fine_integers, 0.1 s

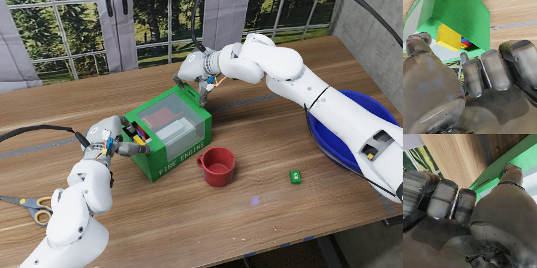R 698 -112 156, 22 -24 -95, -91 -41 -11, 66, tips -64 -125 235, -64 -207 236, -23 -143 136, -2 -144 133, 17 -151 126. L 578 71 156, 18 -39 -90, 91 41 1, 59, tips -84 129 221, -85 199 222, -45 148 126, -24 150 123, -4 157 116. Camera 39 67 852, 59 -17 -79, -28 -96 0
69761,-11225,15602,25261,-16599,4850,6640,-6449,-12485,23510,-6363,-20745,23585,-2311,-14253,13623,-211,-14404,13295,1723,-15071,12558,57815,7128,15600,14998,23012,-3293,5889,-8373,12925,22111,-8525,19924,22211,-4496,14818,12578,-2392,15025,12315,-444,15713,11595

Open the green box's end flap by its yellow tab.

69763,-11226,15602,25259,-16592,4852,2213,-6449,-12484,23510,-6340,-20680,23593,-2312,-14254,13622,-211,-14404,13295,1723,-15072,12558,57788,6873,14599,15041,23069,-3336,6242,-8342,13004,22109,-8525,19922,22211,-4496,14818,12578,-2393,15028,12310,-444,15713,11595
